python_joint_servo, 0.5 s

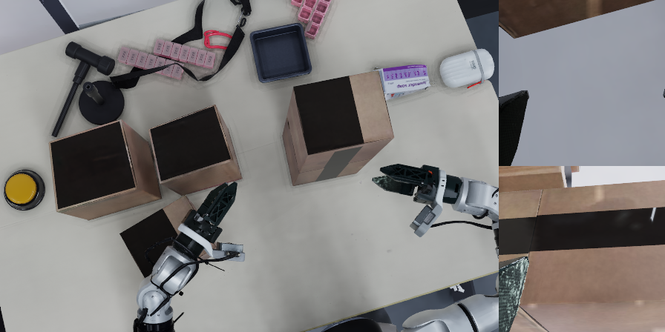R joints -16 -85 9 12 1 -65 3, 285 -170 268, 52 85 -2, 7 -2 100, 82. L joints -47 68 -14 -1 18 -36 -19, 348 94 310, 60 -80 -3, 17 16 -97, 82. Camera 200 105 1547, 14 -5 -99, -33 -94 0
right.servo_j([-0.271, -1.486, 0.148, 0.209, 0.019, -1.128, 0.047])
right.gripper.move(0.082)
left.servo_j([-0.824, 1.186, -0.243, -0.010, 0.311, -0.628, -0.326])
left.gripper.move(0.082)

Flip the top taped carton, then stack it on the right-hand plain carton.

right.servo_j([-0.323, -1.564, 0.142, 0.376, 0.110, -1.110, 0.093])
left.servo_j([-0.982, 0.993, -0.372, -0.034, 0.253, -0.421, -0.444])
